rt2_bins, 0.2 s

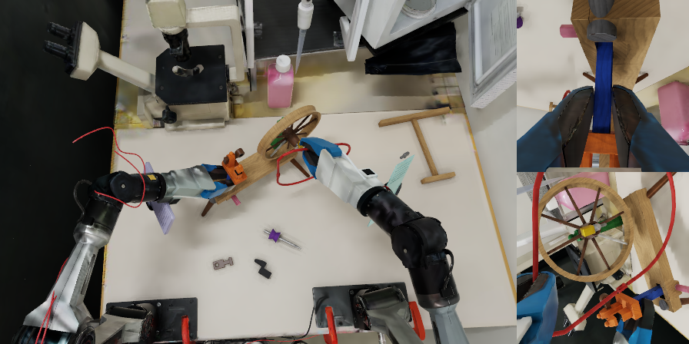R 327 -141 296, 77 34 -54, -62 18 -76, 1. L 317 41 156, 24 -60 -77, 90 44 -6, 16. Camera 46 -24 984, 32 -1 -95, -7 -100 -1

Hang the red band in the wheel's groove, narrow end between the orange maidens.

0 138 135 126 127 130 131 253 128 128 128 128 128 128 255
